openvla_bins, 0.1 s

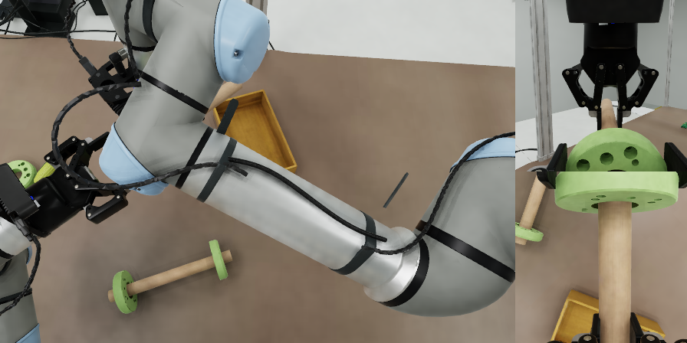R -141 -90 603, -4 39 92, -67 -70 26, 27. L -221 -32 553, 74 -60 29, 67 69 -27, 85. Camera 834, 4 -39 -92

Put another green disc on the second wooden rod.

128 128 128 128 128 128 23 128 128 128 128 128 128 255
